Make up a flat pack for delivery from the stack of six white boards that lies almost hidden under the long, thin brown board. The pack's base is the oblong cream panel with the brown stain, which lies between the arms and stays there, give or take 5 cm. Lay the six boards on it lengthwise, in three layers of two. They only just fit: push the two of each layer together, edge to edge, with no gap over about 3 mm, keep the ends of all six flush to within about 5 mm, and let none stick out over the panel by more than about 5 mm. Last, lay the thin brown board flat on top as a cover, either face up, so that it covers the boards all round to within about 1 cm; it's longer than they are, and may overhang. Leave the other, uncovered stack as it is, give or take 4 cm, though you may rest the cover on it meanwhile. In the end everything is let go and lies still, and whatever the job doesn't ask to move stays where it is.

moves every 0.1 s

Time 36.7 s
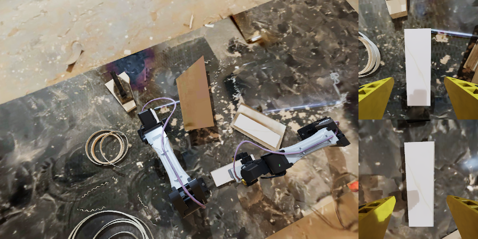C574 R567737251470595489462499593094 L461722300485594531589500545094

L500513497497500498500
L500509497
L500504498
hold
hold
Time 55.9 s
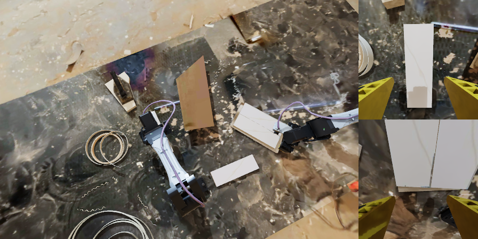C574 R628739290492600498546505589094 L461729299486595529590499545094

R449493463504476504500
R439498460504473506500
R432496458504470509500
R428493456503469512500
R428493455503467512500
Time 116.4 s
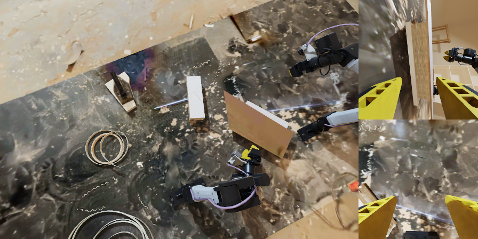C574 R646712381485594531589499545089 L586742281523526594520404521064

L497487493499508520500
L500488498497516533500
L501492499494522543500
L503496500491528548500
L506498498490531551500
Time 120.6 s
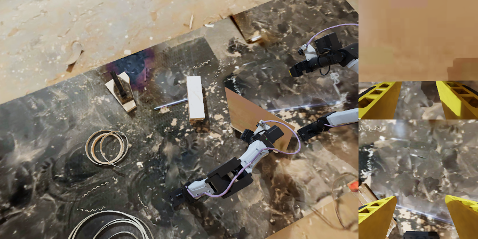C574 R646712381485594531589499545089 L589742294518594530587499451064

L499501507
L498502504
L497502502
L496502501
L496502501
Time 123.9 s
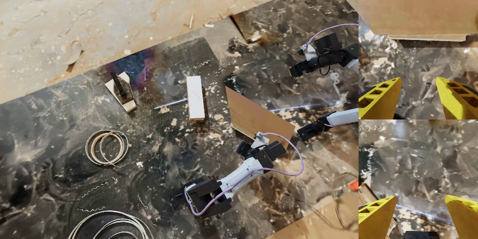C574 R646712381485594531589499545089 L577724275517594530588499452064

hold
hold
hold
hold
hold
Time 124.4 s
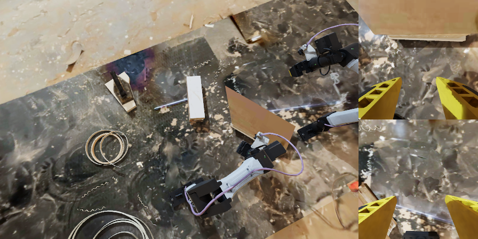C574 R646712381485594531589499545089 L577724275517594530588499452064

hold
hold
hold
hold
hold
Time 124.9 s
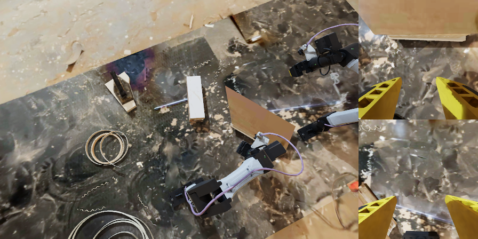C574 R646712381485594531589499545089 L577724275517594530588499452064

done
